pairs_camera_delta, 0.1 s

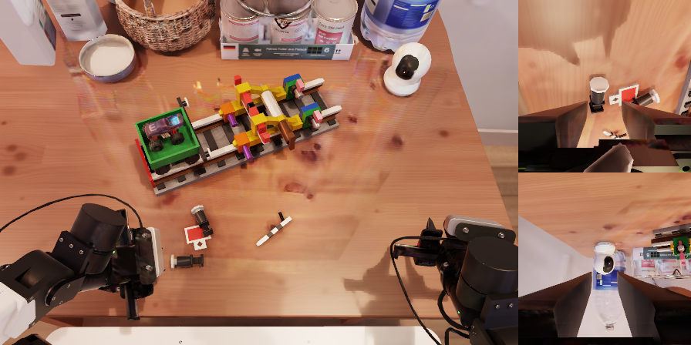R 286 85 674, 8 -48 87, -99 -12 2, 24. L -176 151 725, 40 10 91, -16 -97 18, 34. Camera 784, 3 -44 -90

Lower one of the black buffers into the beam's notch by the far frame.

R: position x=+13 y=+10 z=-2 rotation rx=-0.9 ry=+0.7 rz=+1.4 grip=+1 | L: position x=+10 y=+5 z=+8 rotation rx=-0.7 ry=+1.6 rz=+4.2 grip=-1
